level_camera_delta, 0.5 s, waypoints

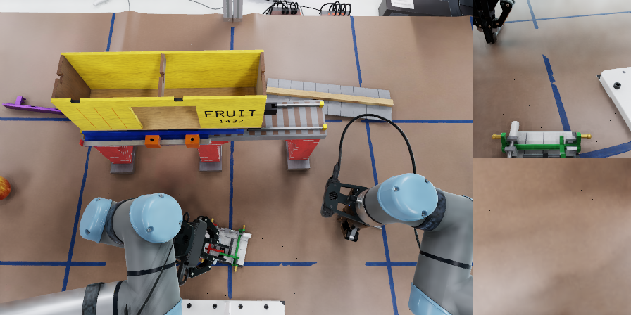R 279 791 128, -2 100 4, 27 -3 96, 8. L -30 763 39, 69 71 -15, -22 0 -98, 26. Camera 806, 1 94 35, 100 -1 0

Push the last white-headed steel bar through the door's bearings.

R489461490500473498492 L500500500500500500475
